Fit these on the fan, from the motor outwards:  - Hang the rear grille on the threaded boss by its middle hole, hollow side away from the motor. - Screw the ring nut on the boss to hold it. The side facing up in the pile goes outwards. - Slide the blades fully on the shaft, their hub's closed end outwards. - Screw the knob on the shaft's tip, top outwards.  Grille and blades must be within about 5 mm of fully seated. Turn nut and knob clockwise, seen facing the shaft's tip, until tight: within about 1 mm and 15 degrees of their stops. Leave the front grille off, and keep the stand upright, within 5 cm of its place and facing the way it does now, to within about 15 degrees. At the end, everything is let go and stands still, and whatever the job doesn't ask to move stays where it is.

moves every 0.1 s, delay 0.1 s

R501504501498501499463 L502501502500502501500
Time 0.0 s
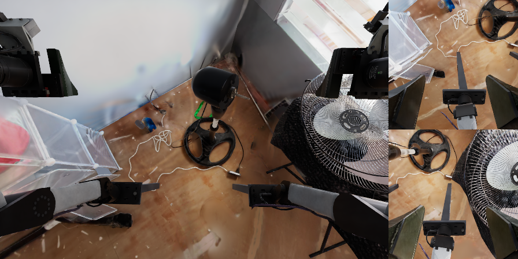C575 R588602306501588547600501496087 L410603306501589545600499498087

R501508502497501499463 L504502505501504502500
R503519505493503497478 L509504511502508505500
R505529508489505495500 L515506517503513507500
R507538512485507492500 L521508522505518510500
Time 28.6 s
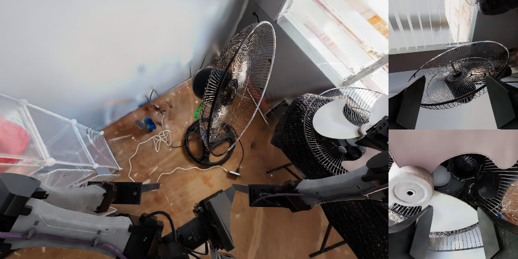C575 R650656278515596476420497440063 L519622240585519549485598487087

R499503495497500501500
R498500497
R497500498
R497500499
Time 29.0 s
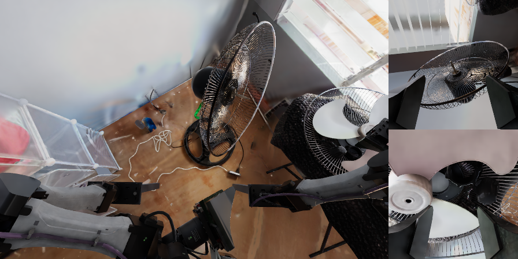C575 R651657277516595473420496440063 L519622240585519549485598487087

R497500499
R497500499
R497500499
R497500499
R497500499
R498500499
hold
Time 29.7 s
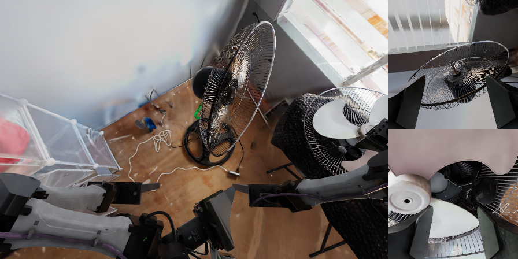C575 R651657277515595473420496440063 L519622240585519549485598487087

hold
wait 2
R499504498
R500507496499498499500
R501514492499497498500
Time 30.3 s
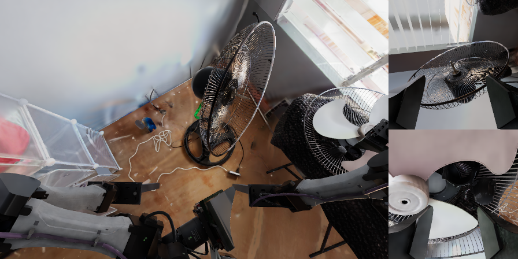C575 R649658276513595471420493440063 L519622240585519549485598487087

R506516492500496496500
R512513495501496494500
R517508499503496491500
R519504502503496490500
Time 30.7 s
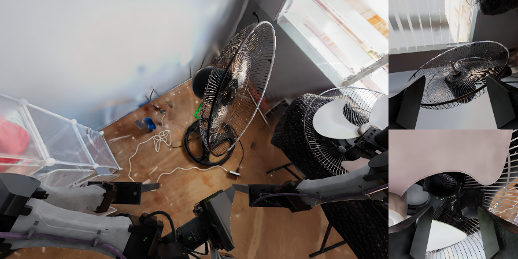C575 R646665271509594468422487439063 L519622240585519549485598487087

R518504502503497490500
R520503502504498490500
R521505501503498490500
R521505502503499490500
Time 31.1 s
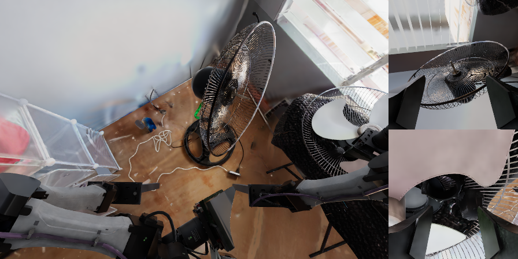C575 R646667271510594468424487437063 L519622240585519549485598487087

R521506501503499491500
R522507501503500490500
R522506502503500490500
R522506503503500490500
